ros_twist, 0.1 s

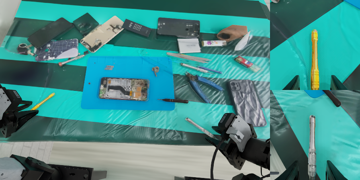R 153 -203 18, 40 64 -66, 85 -53 0, 35. L 191 343 18, 56 -51 -65, -68 -73 -1, 36. Camera 50 -10 566, 38 6 -92, 8 -100 -3

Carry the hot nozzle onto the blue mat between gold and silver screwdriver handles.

right_twist: {linear: {x: 0.010, y: -0.010, z: 0.214}, angular: {x: -0.04, y: -0.06, z: 0.01}}
right_gripper: {position: 0.062}
left_twist: {linear: {x: 0.004, y: 0.004, z: 0.210}, angular: {x: 0.00, y: 0.00, z: 0.00}}
left_gripper: {position: 0.062}
